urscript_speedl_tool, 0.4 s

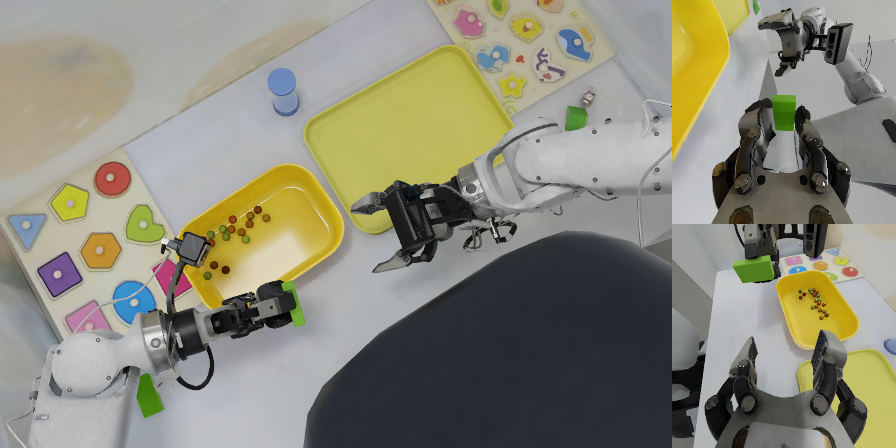R 40 895 148, -86 39 -32, -33 3 94, 79. L -64 872 66, 95 7 31, 10 -99 -7, 28. Camera 1025, 0 98 19, 100 0 0

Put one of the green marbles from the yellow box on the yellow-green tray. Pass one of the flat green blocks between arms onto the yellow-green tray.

speedl(in_tool([0.054, -0.044, 0.010, 0.05, 0.26, -0.05]), a=5) # right
rq_move(85) # right
speedl(in_tool([0.010, 0.012, 0.053, -0.23, 0.09, -0.13]), a=5) # left
rq_move(218) # left
